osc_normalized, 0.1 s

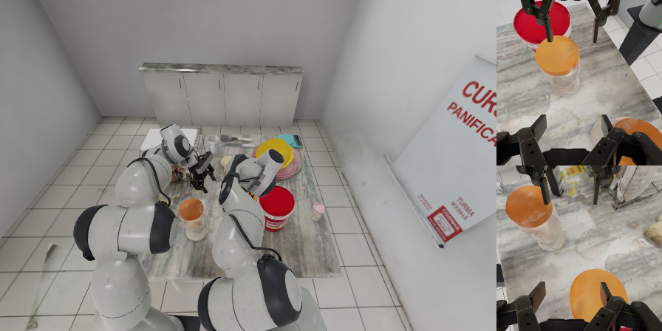R 531 1 299, 15 41 -90, 95 -32 1, 80. L 573 143 300, -17 -46 -87, -95 32 2, 81. Camera -71 -50 1129, 70 1 -72, 5 -100 3

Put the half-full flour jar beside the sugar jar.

[-0.037, 0.125, -0.004, 0.011, 0.000, 0.066, -0.82, -0.069, 0.135, 0.000, 0.000, -0.002, 0.065, -0.86]
